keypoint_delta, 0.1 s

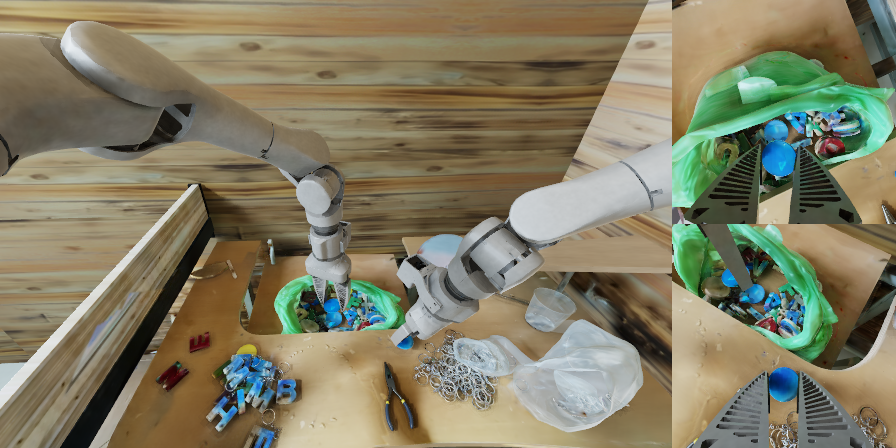R 151 545 384, -20 94 28, 83 1 56, 38. L -9 550 484, 5 100 4, 91 -3 -40, 45. Base. Camera 645, 0 54 84, 100 0 0

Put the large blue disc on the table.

R500500500504500503497500497 L498500500495500501508500495 B500500500
